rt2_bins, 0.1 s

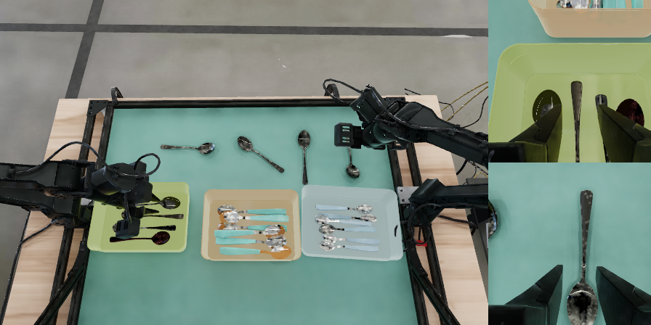R 188 -312 97, 31 14 -94, 0 -99 -14, 23. L 7 234 98, 1 -59 -80, -100 -1 0, 26. Camera -290 -16 1016, 42 2 -91, 0 -100 -2

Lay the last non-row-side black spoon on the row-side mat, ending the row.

0 128 128 129 128 128 128 179 128 128 128 128 128 128 170
